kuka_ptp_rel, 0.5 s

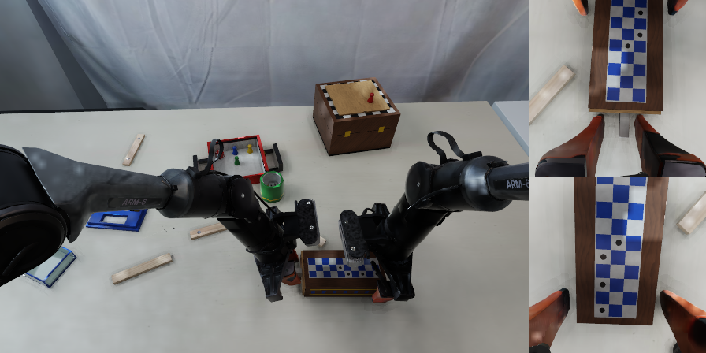R joints 12 91 -35 17 39 -91, 216 -216 33, 1 17 -99, 100 -2 1, 91. L joints -42 118 -69 -38 32 71, 223 -78 28, -2 -44 -90, -100 3 1, 31. Camera -75 -37 592, 68 0 -73, -3 -100 -3

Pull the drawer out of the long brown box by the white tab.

R: PTP_REL {A1 -0.11, A2 0.05, A3 -0.06, A4 0.01, A5 0.05, A6 -0.09}
R: GRIP(92.0)
L: PTP_REL {A1 -0.06, A2 0.03, A3 -0.04, A4 0.03, A5 -0.02, A6 -0.09}
L: GRIP(31.6)
